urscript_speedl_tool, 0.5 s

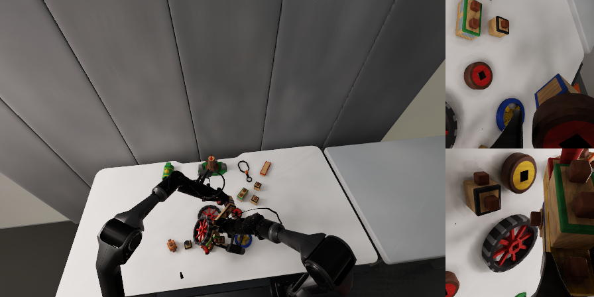R -39 865 318, -64 74 23, -76 -65 -2, 31. L -26 801 417, 77 64 1, 59 -72 -37, 67. Camera 1007, -2 76 65, 100 3 0

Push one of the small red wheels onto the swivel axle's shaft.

speedl(in_tool([-0.001, 0.000, -0.001, 0.00, -0.01, 0.00]), a=5) # right
rq_move(255) # right
speedl(in_tool([-0.003, 0.000, -0.011, -0.07, 0.07, 0.02]), a=5) # left
rq_move(84) # left
